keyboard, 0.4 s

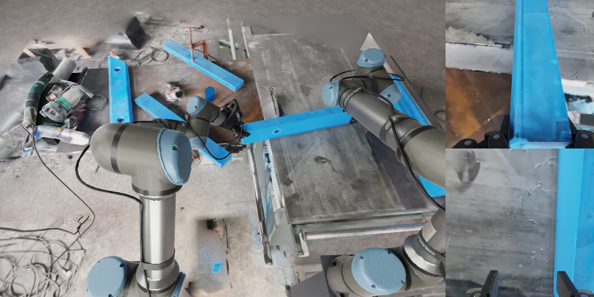R 524 833 718, 14 99 6, -18 -3 98, 61. L 90 915 713, 68 72 17, 24 1 -97, 50. Camera 995, -1 83 56, 100 1 0

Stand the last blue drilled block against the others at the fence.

R> a128 f9 w48 k3 q2 j7 x1 L> x40
